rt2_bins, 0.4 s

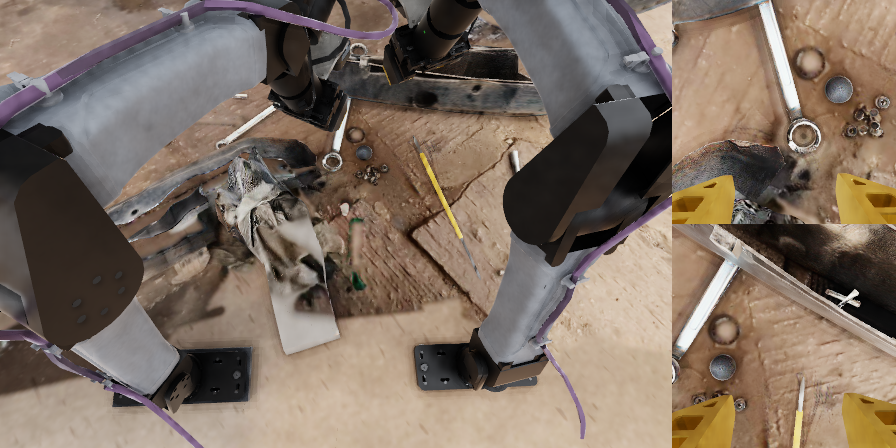R 483 -146 177, 34 9 -94, 38 -93 5, 51. L 412 16 157, 35 -22 -91, -48 -88 3, 49. Camera 59 4 584, 33 -3 -94, -3 -100 2

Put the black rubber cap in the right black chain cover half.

0 112 155 83 109 165 186 111 115 195 176 122 117 166 120
